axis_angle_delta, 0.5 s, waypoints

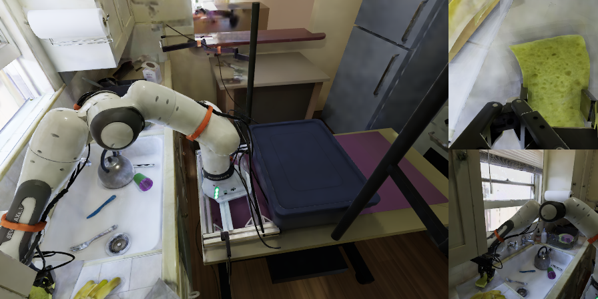R 618 343 25, -9 28 -96, 96 29 0, 57. Camera 49 618 865, -10 -72 -69, -99 14 0

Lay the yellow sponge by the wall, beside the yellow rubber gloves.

position: 0.0 0.0 0.2; rotation: 0.95 0.02 -0.31 0.1; gripper: 8.8
